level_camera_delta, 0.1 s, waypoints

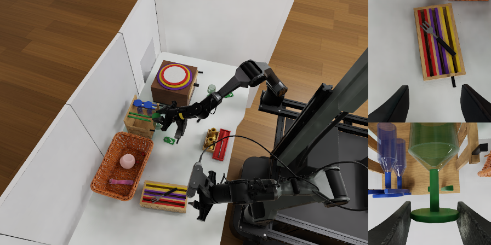R -127 964 618, -86 46 23, -29 -5 -96, 42. L 36 866 223, -52 84 15, 28 0 96, 50. Camera 1107, 0 85 52, 100 0 0

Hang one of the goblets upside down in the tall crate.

R492508496507494499458 L500501501500501500501
